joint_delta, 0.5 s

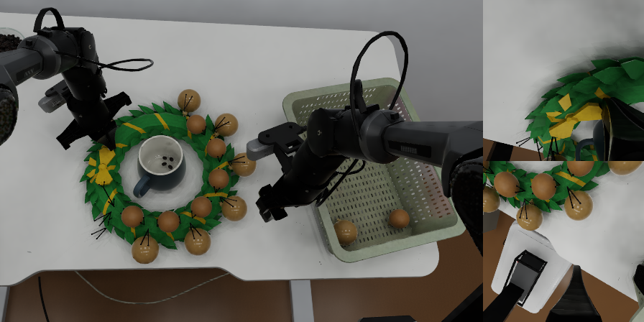R joints 23 105 -46 17 37 -20, 238 -163 149, -9 18 -98, 46 -87 -20, 58. L joints -17 146 -104 -14 57 -48, 402 139 45, -19 -22 -96, 65 -76 5, 0. Camera 5 0 850, 41 -13 -90, -5 -99 12

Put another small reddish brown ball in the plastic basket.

R798702175316596799501 L503510511499491509501
